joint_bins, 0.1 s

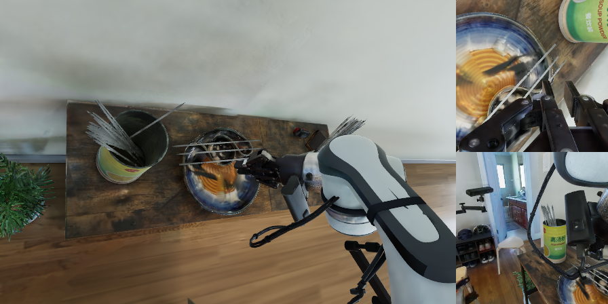R joints -17 13 -12 -120 42 122 -19, 541 -175 204, 22 48 -85, 54 66 51, 19. Camera 447 197 769, 20 -51 -84, -12 -86 49

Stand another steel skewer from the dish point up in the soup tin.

133 134 124 131 122 135 154 55
